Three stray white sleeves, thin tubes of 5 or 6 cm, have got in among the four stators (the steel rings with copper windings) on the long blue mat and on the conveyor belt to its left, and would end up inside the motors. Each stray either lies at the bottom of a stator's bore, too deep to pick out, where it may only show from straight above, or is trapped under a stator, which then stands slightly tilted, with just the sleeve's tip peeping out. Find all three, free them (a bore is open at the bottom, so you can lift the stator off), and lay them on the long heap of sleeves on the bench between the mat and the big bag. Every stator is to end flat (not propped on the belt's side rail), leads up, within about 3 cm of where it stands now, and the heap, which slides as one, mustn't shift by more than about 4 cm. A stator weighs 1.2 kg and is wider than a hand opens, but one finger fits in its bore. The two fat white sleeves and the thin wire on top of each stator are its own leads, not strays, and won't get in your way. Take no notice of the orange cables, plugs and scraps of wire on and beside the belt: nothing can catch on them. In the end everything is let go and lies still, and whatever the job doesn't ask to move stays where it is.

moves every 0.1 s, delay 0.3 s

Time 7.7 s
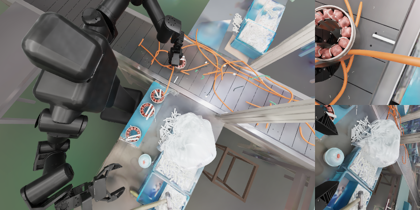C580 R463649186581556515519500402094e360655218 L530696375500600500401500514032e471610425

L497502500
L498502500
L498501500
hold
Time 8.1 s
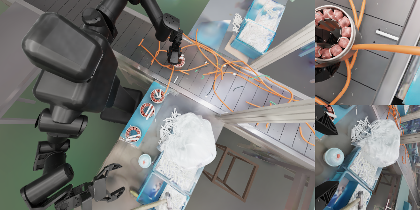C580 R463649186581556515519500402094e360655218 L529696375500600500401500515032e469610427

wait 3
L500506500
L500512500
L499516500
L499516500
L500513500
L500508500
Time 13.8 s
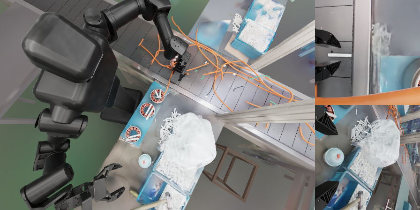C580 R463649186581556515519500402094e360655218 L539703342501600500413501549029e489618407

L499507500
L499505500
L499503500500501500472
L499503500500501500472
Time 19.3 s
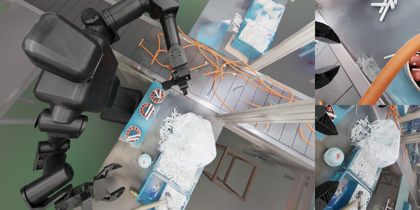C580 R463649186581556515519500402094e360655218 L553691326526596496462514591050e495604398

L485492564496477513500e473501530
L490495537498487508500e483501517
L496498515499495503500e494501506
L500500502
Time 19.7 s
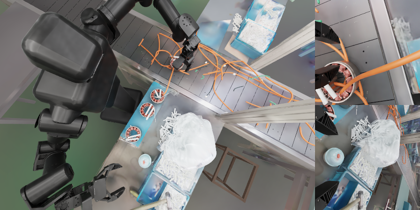C580 R463649186581556515519500402094e360655218 L548687363502600500425502566050e484603415

hold
hold
hold
hold
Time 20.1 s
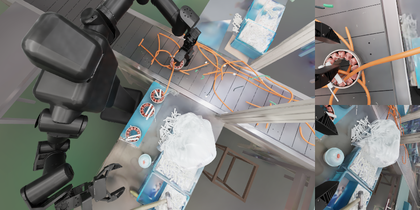C580 R463649186581556515519500402094e360655218 L547686367500600499422500562050e481604418

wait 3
L500506500
L500512500
L499513501
L499513501
L500514501
L499515501
L499515501
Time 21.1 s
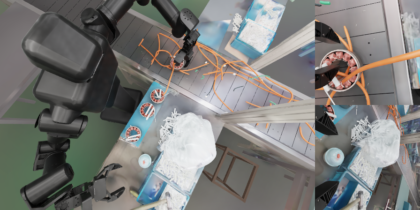C580 R463649186581556515519500402094e360655218 L548691366500600499422501562050e482605417

L499514501
L500513501
L500512501
L500511501
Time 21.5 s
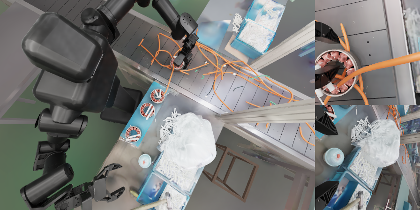C580 R463649186581556515519500402094e360655218 L547696366500600499422501562050e483606416

L499509501
L500508501501500500492
L500508501501500500492
L500507501500500500493
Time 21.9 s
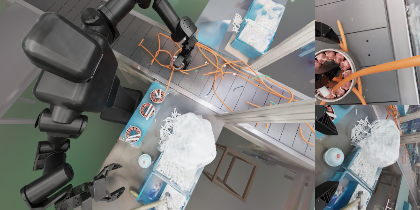C580 R463649186581556515519500402094e360655218 L547701366500600499422500562050e483607415

L500504501500500500460
L500502501500500500460
L500501500500500500467
L500500500500500500470
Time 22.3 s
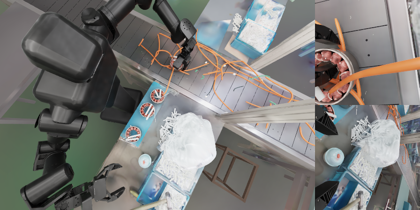C580 R463649186581556515519500402094e360655218 L547703367500600500422500562034e484608415

L500500500500500499470
L500501500500500499470
L500496500
L500490500
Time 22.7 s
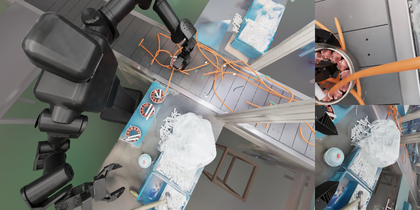C580 R463649186581556515519500402094e360655218 L547703367500600500422500562031e484608415

L500485500
L503481499
L504485498
L505490497
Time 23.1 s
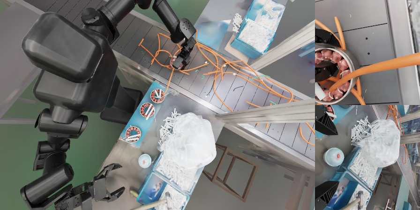C580 R463649186581556515519500402094e360655218 L546702367499600500422499562031e483608416

L503493498
L504493498
L504493498
L504493498
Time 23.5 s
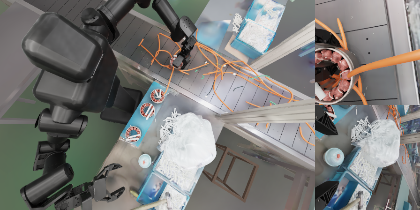C580 R463649186581556515519500402094e360655218 L546700367499600500422499562031e483607416

L503495499
L501498500
hold
hold
hold
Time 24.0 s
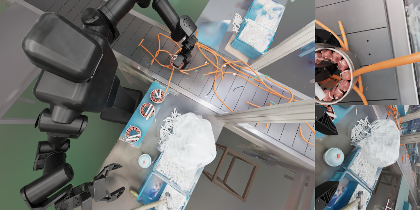C580 R463649186581556515519500402094e360655218 L547698367500600500422500562031e483607415

L505499493e506500494
L514499475e519499479
L523500453e531500462
L524500439e535502451
L519501440e530503452
L511502458e519503465
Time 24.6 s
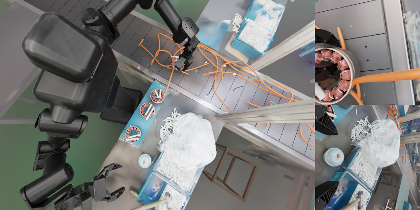C580 R463649186581556515519500402094e360655218 L552698357500600500422500562031e488606409

L505502483e508503484
L502502499
L501502502
hold
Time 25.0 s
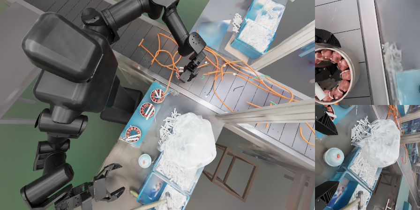C580 R463649186581556515519500402094e360655218 L557697340500600499422501563031e497607396

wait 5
L500506500
L500512500
L499515500
L499511501
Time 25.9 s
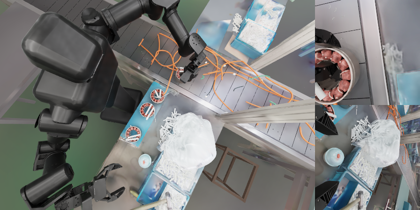C580 R463649186581556515519500402094e360655218 L558698340501600499422501562031e497608395

L499508501
L499504501501500501514
L498502501501500501511
L498502501500500500510
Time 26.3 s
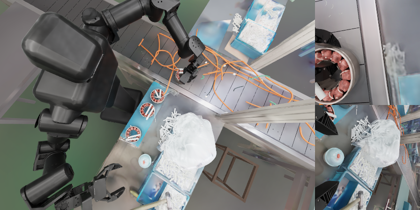C580 R463649186581556515519500402094e360655218 L558702340501600499422501562031e498609394

L497504501
L496505502
L497505502
L497504502
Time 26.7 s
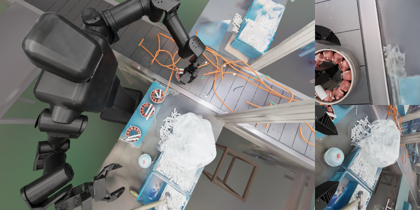C580 R463649186581556515519500402094e360655218 L558702340501600499422501562041e498609394

L498497501501501501510
L499490501500501501510
L500485500500500500507
L500484500
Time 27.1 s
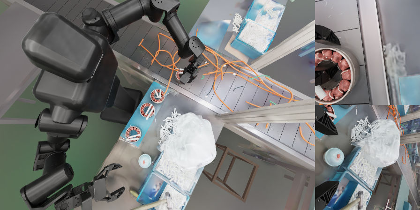C580 R463649186581556515519500402094e360655218 L558702340500600500422500562043e498609394

L500486498
L501486499
L501485499
L501483499
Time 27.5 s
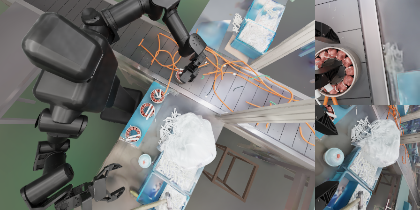C580 R463649186581556515519500402094e360655218 L557697340500600500422500562050e497607395

L501483499
L501486499
L501492499
L500497500
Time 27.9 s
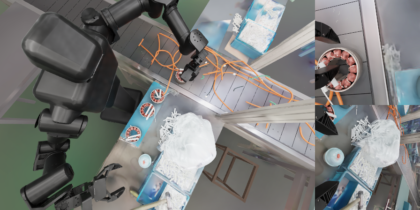C580 R463649186581556515519500402094e360655218 L557691340500600500422499562050e497605396

hold
hold
hold
hold
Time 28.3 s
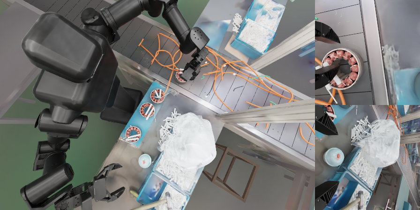C580 R463649186581556515519500402094e360655218 L558689340500600500422500562050e497603396

L496500496500501500500e500500500
L487501488500504500500e500500500
L473501477500508501500e500500500
L459501469501511501500e500500499
L447500464501514501500e500500499
L437499462500517501500e500500499
L431497464500518501500e501500499
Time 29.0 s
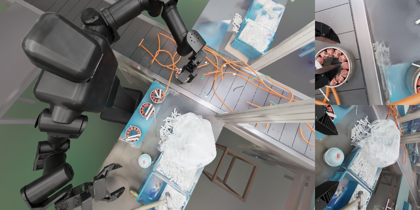C580 R463649186581556515519500402094e360655218 L548689333499600501428499569050e497603397

L428495470500518500500e501500498
L429493475499517500500e501499499
L434492482499515500500e500499499
L444491488499513499500e501500499
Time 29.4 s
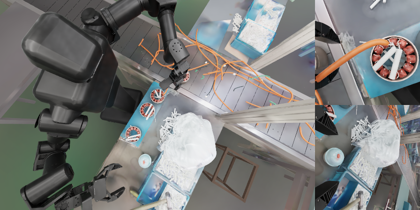C580 R463649186581556515519500402094e360655218 L522688319499600502445498584050e497603396

L457493493499511499500e500500500
L473496496499507500500e500500500
L489499498e500500500
L497500499
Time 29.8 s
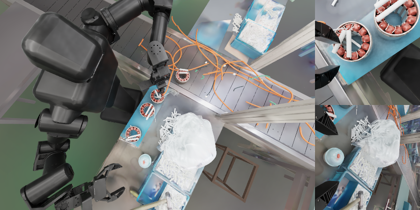C580 R463649186581556515519500402094e360655218 L500685313500600501461500592050e497603396

hold
hold
hold
hold
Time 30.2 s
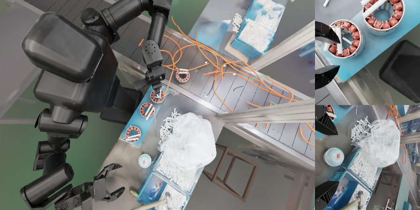C580 R463649186581556515519500402094e360655218 L497685313500600500463500593050e497603396

L500506499
L500512499
L500512500
L500513501
L501514500
L500516501
L500516501
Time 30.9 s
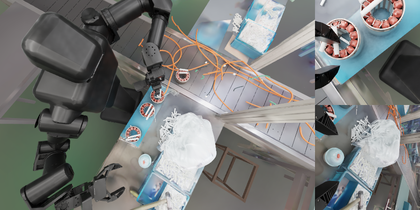C580 R463649186581556515519500402094e360655218 L497689312500600500464501593050e498605395

L500516502
L500515502
L500513502
L500512501
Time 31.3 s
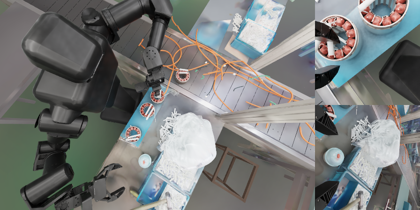C580 R463649186581556515519500402094e360655218 L497694312500600500464500593050e498607394

L500509501
L500508501500500500491
L501508501500500500491
L501508501500500500493
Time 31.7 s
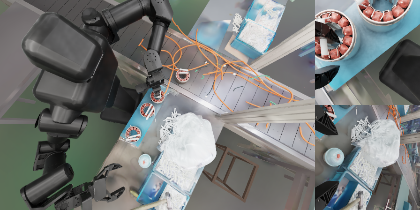C580 R463649186581556515519500402094e360655218 L496699312500600500464500593050e498609393

L500505501500500500460
L500502501501500500460
L500501501501500500468
L500501502501500501472
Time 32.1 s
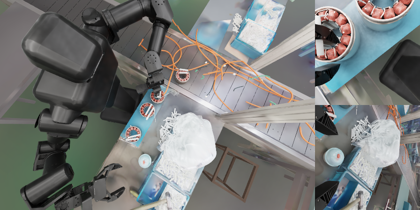C580 R463649186581556515519500402094e360655218 L497701312500600499464501593033e498610393

L500501502500500501472
L500501502500499500472
L499495501
L499490501
